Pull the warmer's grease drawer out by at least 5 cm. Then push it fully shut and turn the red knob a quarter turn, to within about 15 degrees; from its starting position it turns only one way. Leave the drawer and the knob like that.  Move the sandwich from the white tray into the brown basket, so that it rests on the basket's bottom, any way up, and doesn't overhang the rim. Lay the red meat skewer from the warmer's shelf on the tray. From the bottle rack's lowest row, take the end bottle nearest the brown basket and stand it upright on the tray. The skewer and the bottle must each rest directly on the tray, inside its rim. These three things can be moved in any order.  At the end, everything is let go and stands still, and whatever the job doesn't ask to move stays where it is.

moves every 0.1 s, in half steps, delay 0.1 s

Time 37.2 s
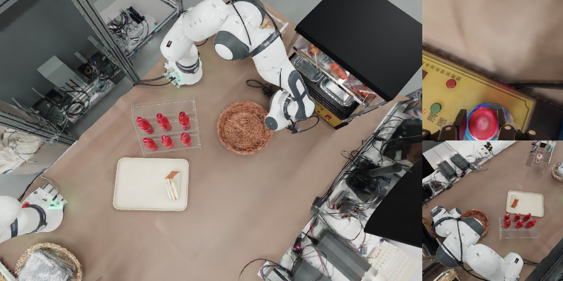C578 R635786365573553544433541563034e525663384

R500504506540496542490
R500504506543496542490
R500504506543496542490
R500504506545496543490
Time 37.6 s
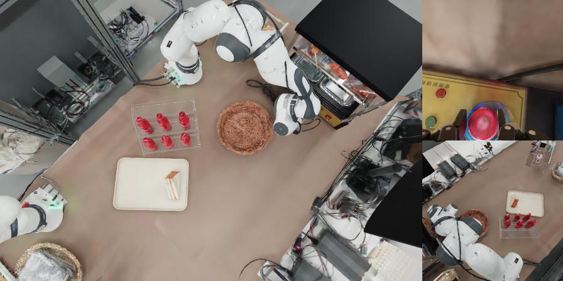C578 R634786365563557553428516568034e527665383

R500504506543496545490
R500504506543496545490
R500504506543496548490
R500504506543496548490
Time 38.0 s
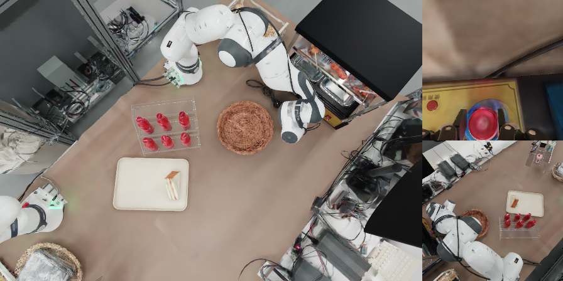C578 R634786366552557564428490569034e529671380

R500504506543494548490
R500504506544494546490
R500504506544494546490
R500502506544494546490
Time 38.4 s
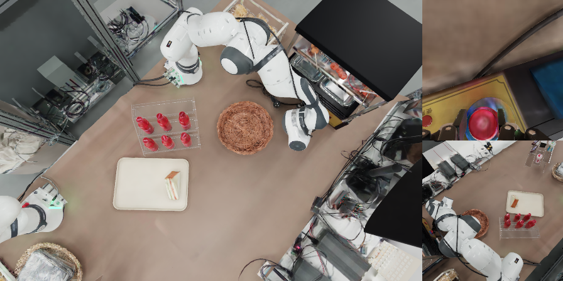C578 R634786366542553574433463564034e532678377

R501502504543494548490
R501502504542492546490
R501502504542492546490
R500502503542492546490
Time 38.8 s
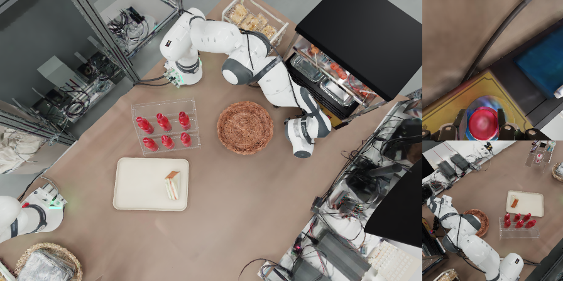C578 R633785366533544583443439555034e534689372

R500502503542492546490
R500504503529492533490
R501504501519492521490
R503506503508492512490
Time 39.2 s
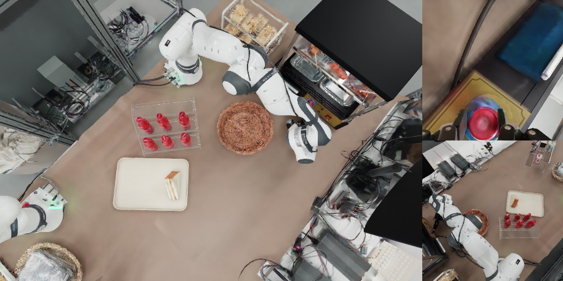C578 R633785366525534590456421542034e535702368

R503506503504492507490
R503506503503492506490
R503506503503494506490
R503506503503494506490
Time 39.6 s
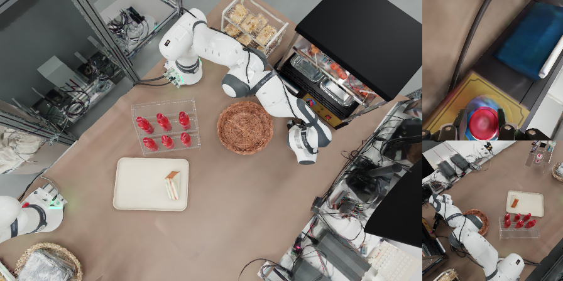C578 R633785366523533591457419540034e535705367

R503506503503496506490
R503506503501496504490
R503506503501496504490
R503506503501496504490
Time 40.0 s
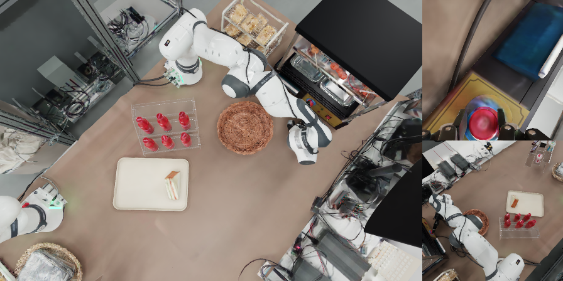C578 R633785366523533592457419540034e535706367

R503506503
R503506503
R503506503
R503506503
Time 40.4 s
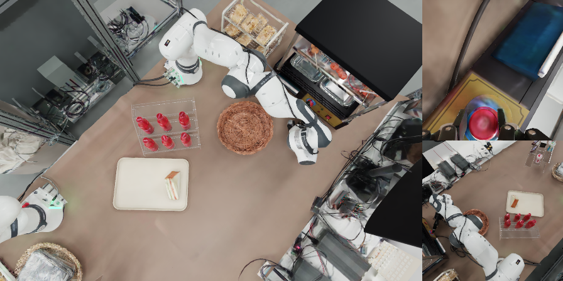C578 R633785366523532592457419539034e535707367

R503506503500496503517
R503506503500496503517
R503506503500496503517
R500508500500496503511
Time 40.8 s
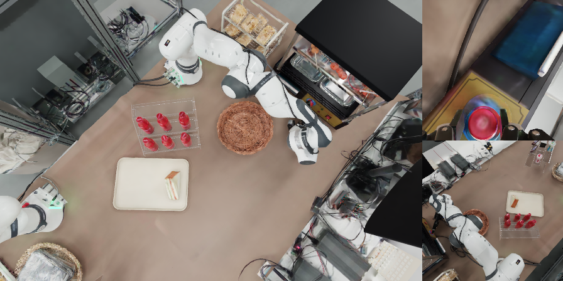C578 R634785367523532592457419539043e535707367

R495508494
R490506492
R490502492
R492498494
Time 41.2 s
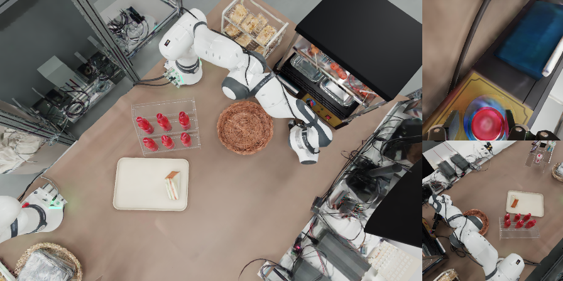C578 R634786367521532592457418539050e535710367

R494498497
hold
hold
hold
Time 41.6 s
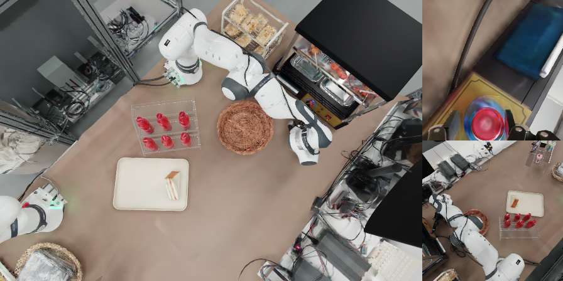C578 R633786366521532592457418538050e535711366

R493490474
R486478448
R487478447
R484464452493508495500
R483464472490512492500
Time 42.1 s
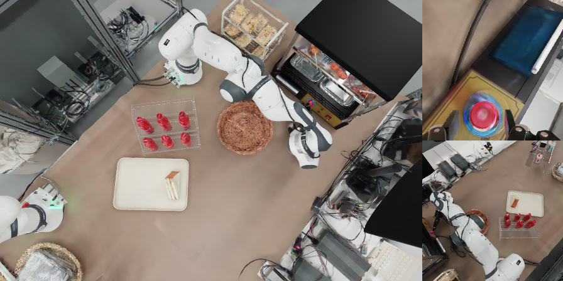C578 R632783361521532592458418538050e533711365

R474438483482518486500
R473418506477526480500
R471422518480526483500
R457414545477532483500
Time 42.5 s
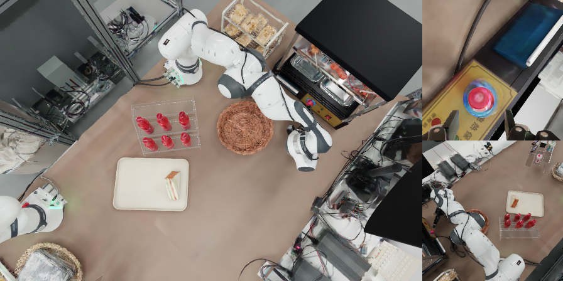C578 R631775356529537588455424546050e531698365

R444420567475538482500
R435416580471542477500
R413422595471546480500
R402468588482536492500
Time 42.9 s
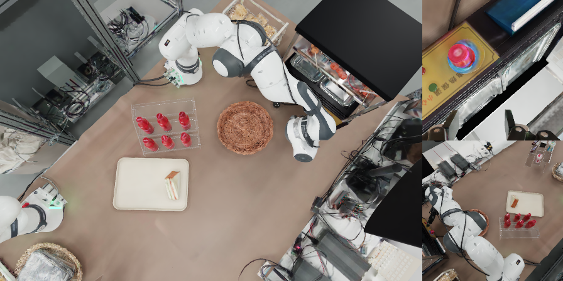C578 R634757357547542577452439563050e525671374

R388482593483538493500
R394474588479540486500
R413438576473544479500
R420408572467546476500
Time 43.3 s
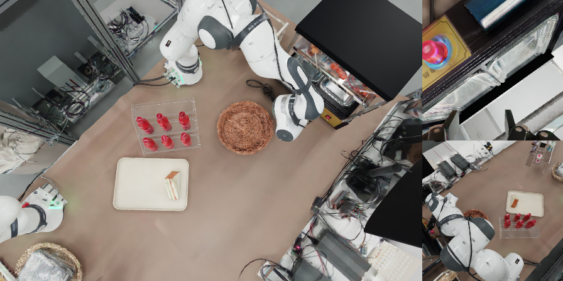C578 R626750367562544565459447574050e512651388

R420394572464546476500
R416394574463546477500
R411402572463544477500
R421414571463544477500
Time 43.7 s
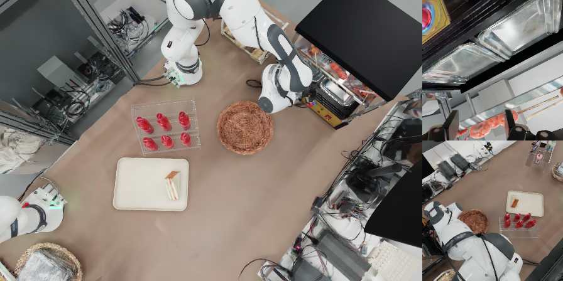C578 R622734375580542544470465588050e493637404

R433424569464544478500
R459460553472534487500
R478494539479524495500
R492520518486516499500
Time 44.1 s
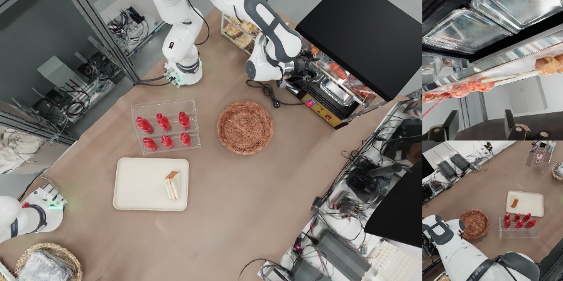C578 R620719386591535523483480597050e476633416

R500536503490512504500
R503540497491510505500
R506538495493510507500
R507534496493510507500
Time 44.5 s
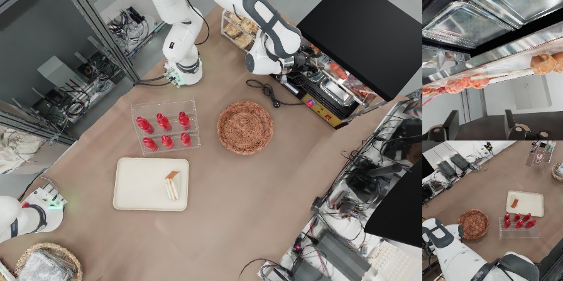C578 R622719388593533519485483598050e476633417

R506532497493510507500
R506530497493510507500
R504530499493508507500
R497530497491508508500
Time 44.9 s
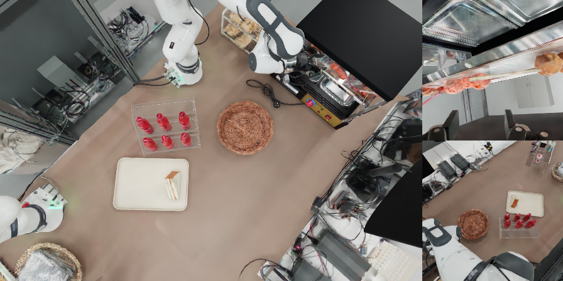C578 R625719389593532518487484598050e479633417

R493530495492508510500
R488530495494508508500
R485528495494508508500
R483528493494508508500
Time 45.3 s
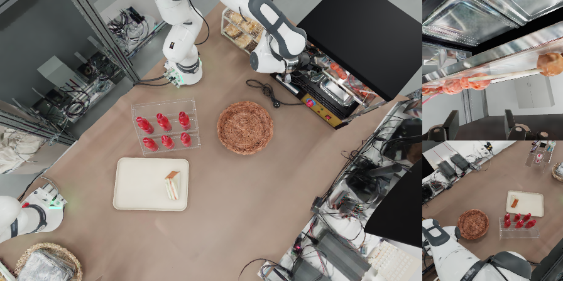C578 R626720389593532517487485598050e480633416

R483528493494508508500
R485524498495506507500
R486518499497502506500
R489512499
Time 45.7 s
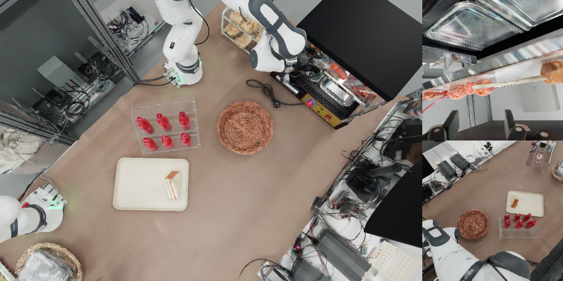C578 R625722388593535514490487599050e480633416

R492506500
R494500500
R496498498
R497496500
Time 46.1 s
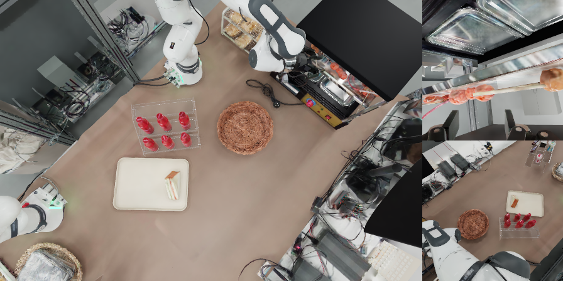C578 R624724388592536513491487599050e480633416

R497496500
R497496500
R497496500
R497496500
R497496500
R497496500
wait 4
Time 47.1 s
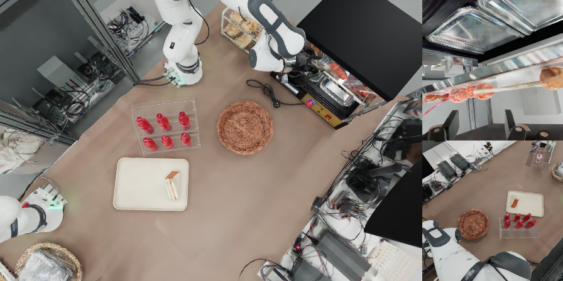C578 R624723388592536513490488599050e480633416

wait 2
R521508502
R541514506
R565524509
R582530510
R589534509
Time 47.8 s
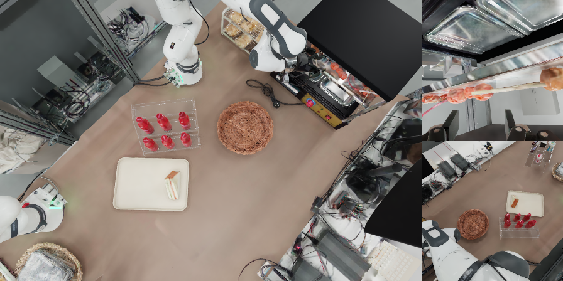C578 R626724389592536514490487599050e482634416

R573532504
R565530501
R558526499
R554522500
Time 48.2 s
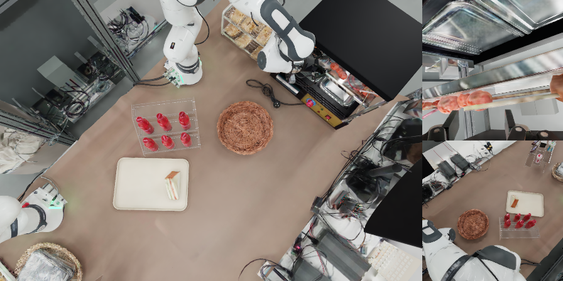C578 R634727391592536516489486598050e490635413

R551520500
R545520499
R543520499
R540518499
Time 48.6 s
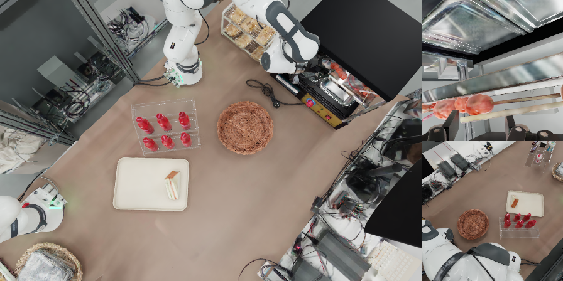C578 R638728391592535516488486598050e494636411

R540518499
R537518499
R531516499
R526514498
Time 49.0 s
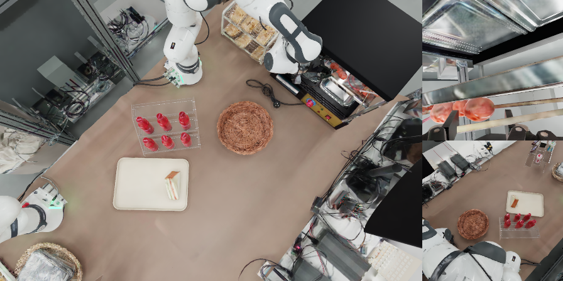C578 R641729391592535516488486598050e497637411

R521514497
R520512498
R517510498
R513508499
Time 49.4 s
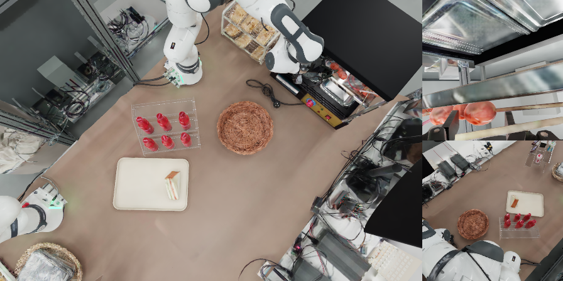C578 R643730391592535515490487599050e498638410

R509504498
hold
hold
R497498500
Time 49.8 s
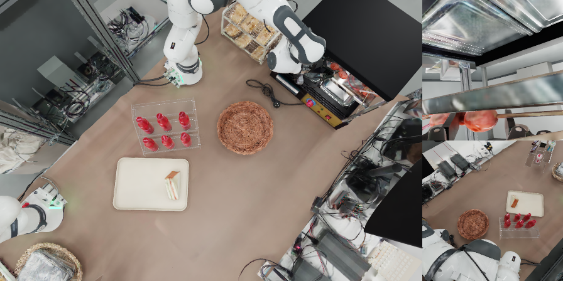C578 R645731391592536514490487599050e500638410

R496498501
R496498501
R496498501
R496498501
R496498501
R496498501
R496498501
R496498501
R496498501
R496498501
R496498501
R496498501
R496498501
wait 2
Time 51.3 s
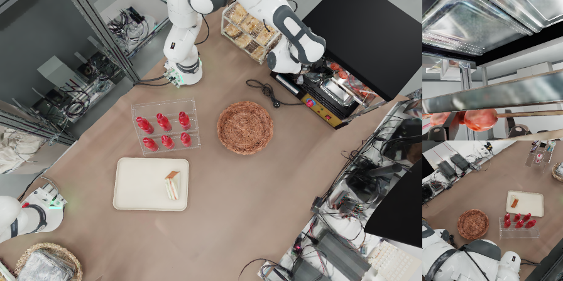C578 R644731391592536514490487599050e500638410

hold
hold
hold
hold
R501500499501500499460
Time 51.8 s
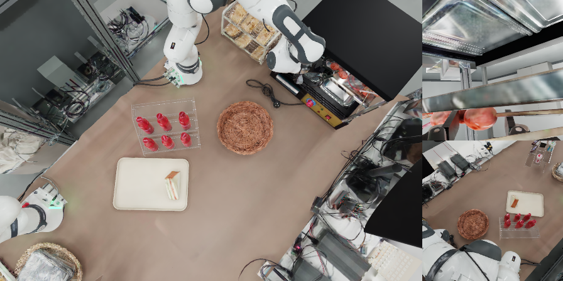C578 R644731391592536514490487599050e500638410

R501500499501500499460
R501500499501500499460
R501500499501500499461
R501500499501500499466
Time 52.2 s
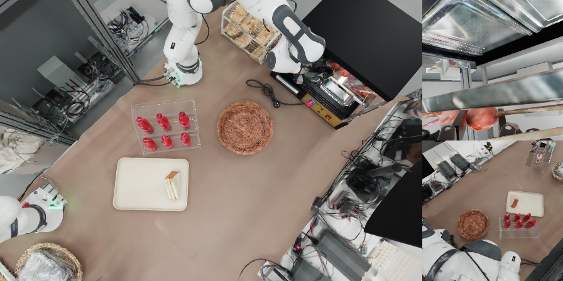C578 R644731391592536514490487599035e500638410

R501500499501500499466
R501500499500500500466
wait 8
R500492494503500497490
R498484489505502493490
R487470471508502490490
R474458456509502492490
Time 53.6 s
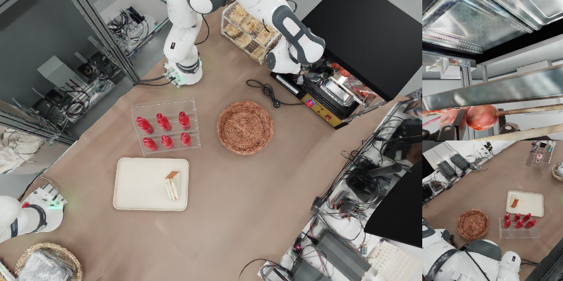C578 R644730390593534514490487599034e499638410

R452456444507502493490
R434456441
R425462447
R416470452
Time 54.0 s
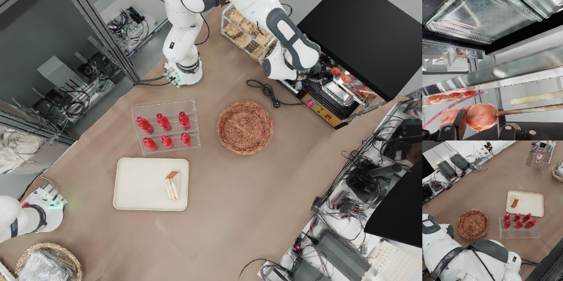C578 R640725381594531512492484598034e495637409

R412476456500498503490
R409482456
R427484469
R427488469500500503490
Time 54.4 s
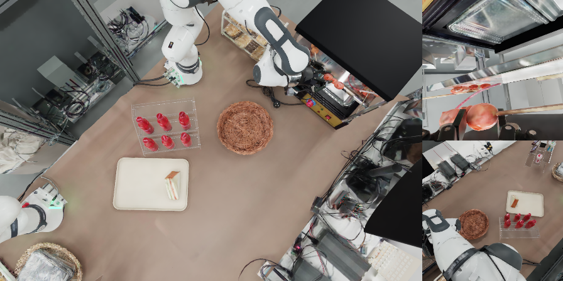C578 R629722371594531512493485599034e487635411

R424492466498500504490
R416496460497500506490
R429494467
R427494467498500504490
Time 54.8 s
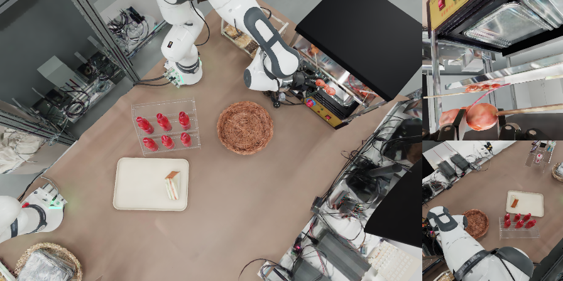C578 R619721364594533510495487599034e481633412

R424496466498502507490
R416498460498502507490
R429498469
R427498469498502504490
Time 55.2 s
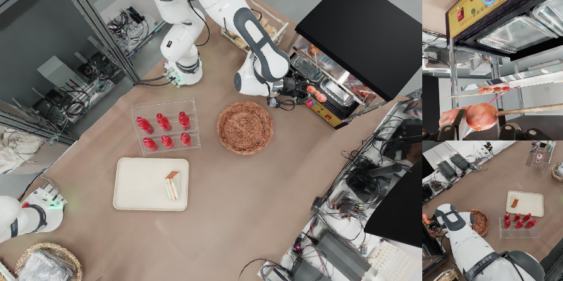C578 R609722357593536507497489599034e475633414

R422500468500502506490
R417502462498502507490
R429500469
R428500468500502506490
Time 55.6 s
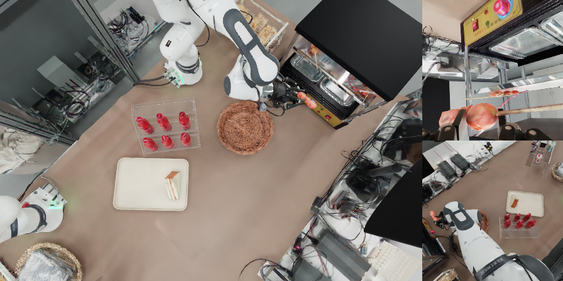C578 R598723350592538504500491600034e471633416

R425502468500502506490
R418504463500502506490
R431500471
R429500469500502506490
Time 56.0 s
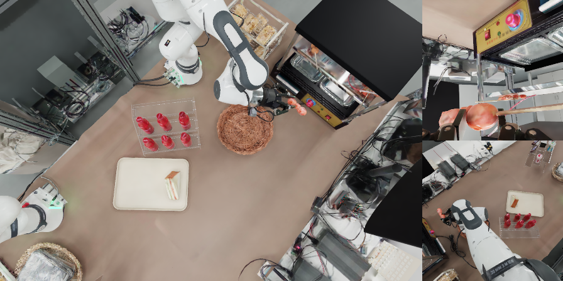C578 R588724343591540501502492600034e467633417

R425502468500504506490
R418504463500504506490
R432502472
R429502469500502506490
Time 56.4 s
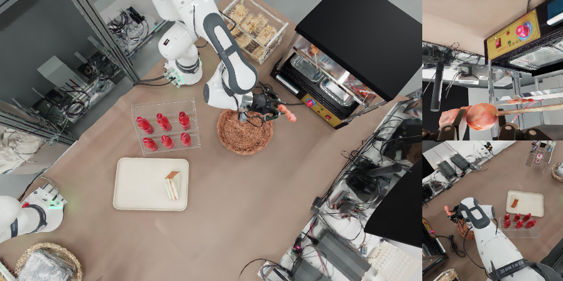C578 R578725337590543498505493600034e463633419

R427502467500502506490
R420504462500504508490
R434502468500504506490
R432502470500504506490
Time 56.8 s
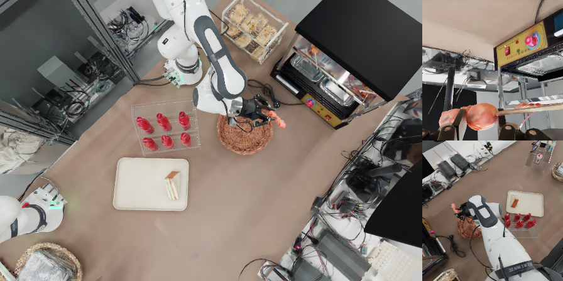C578 R567727330589545496508495600034e461633420

R428504468
R420506462500502506490
R434504468
R432504467500504506490
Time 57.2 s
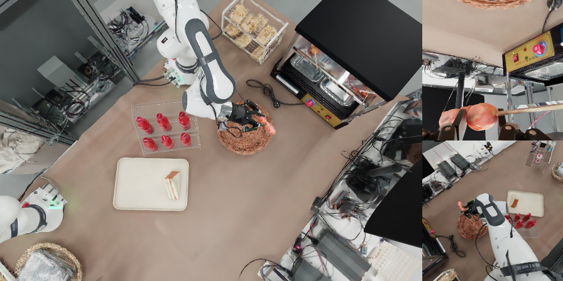C578 R557728324588547493510496599034e460634420

R430506464500502506490
R421508458498502507490
R434504463500502506490
R433506458500502506490
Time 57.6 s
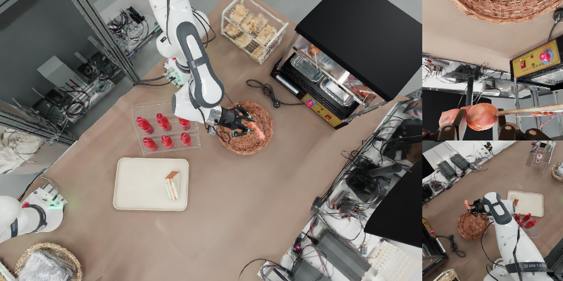C578 R546729319587549490513497599034e459634421

R431508457498502507490
R422512449500502508490
R436512456498500507490
R433514453498500507490
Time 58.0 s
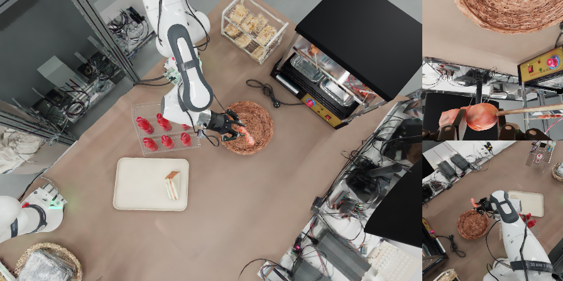C578 R536730314586550487516497599034e459634420

R429518451498500507490
R421522448498500510490
R433518455500500508490
R432520454500500508490
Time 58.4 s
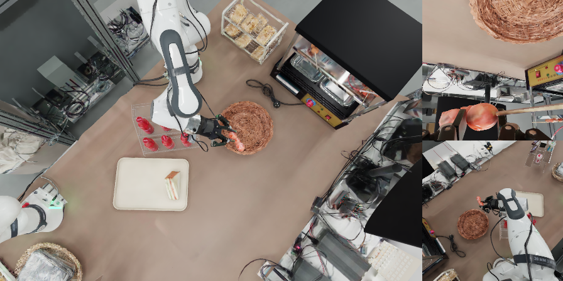C578 R525732308584551485519498598034e459634418

R427520452497498508490
R418522448497498508490
R430520455498498507490
R427522455500498508490
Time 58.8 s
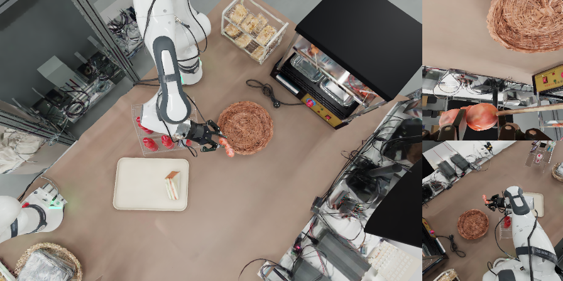C578 R515734302583553482521500598034e461634414

R424524455498498510490
R415526450498498510490
R429522457500498508490
R426524457500498508490
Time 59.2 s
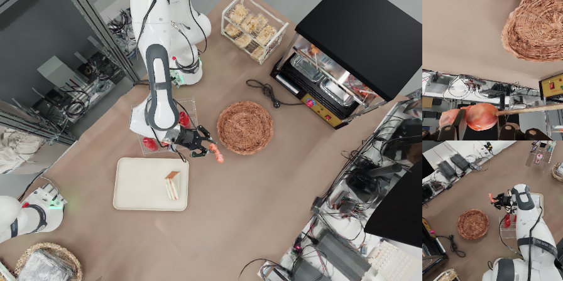C578 R504736296582554480523501597034e462634408

R423526456500498508490
R415528453500498508490
R427524461500496508490
R426526459501496510490
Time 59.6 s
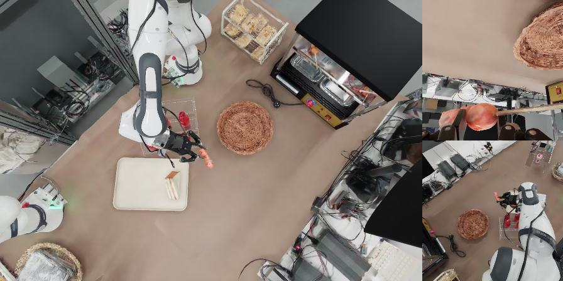C578 R494738291581555478525503597034e464635402

R421528458501496510490
R413530454501498510490
R427528461500498508490
R424528461500498508490
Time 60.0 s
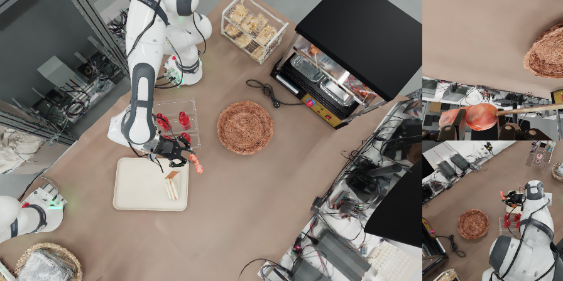C578 R483741286579557476526504596034e466636394

R421528458501498507490
R415528453500498506490
R429524457
R426528454500498506490
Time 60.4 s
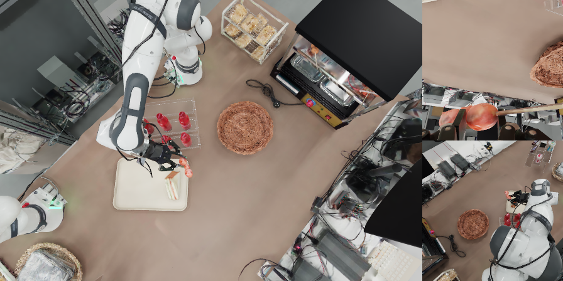C578 R472743282577559475527505596034e467639386

R425530452
R416530449500500506490
R429528457
R426530457
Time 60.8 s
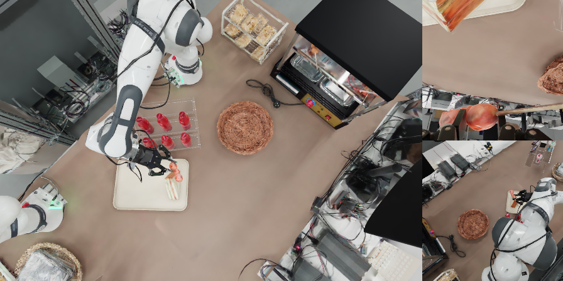C578 R461746277576560474528506596034e467643378

R423530456498498504490
R413532452
R427528458
R426530457500498503490
